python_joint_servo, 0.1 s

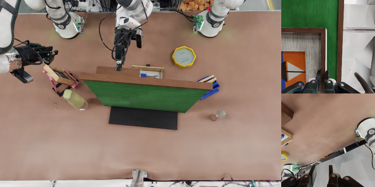R joints -119 -28 106 -90 40 53 29, 427 -384 395, -65 35 -68, -57 -81 13, 26. L joints -92 27 35 -99 92 131 143, 520 -77 395, 99 -8 -11, 11 -1 99, 8. Camera 870 30 1042, -34 -1 -94, 0 100 -2
right.servo_j([-2.079, -0.493, 1.857, -1.567, 0.696, 0.921, 0.500])
right.gripper.move(0.026)
left.servo_j([-1.609, 0.476, 0.606, -1.729, 1.604, 2.294, 2.502])
left.gripper.move(0.008)

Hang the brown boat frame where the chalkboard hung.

left.servo_j([-1.585, 0.494, 0.606, -1.702, 1.607, 2.331, 2.510])
left.gripper.move(0.000)
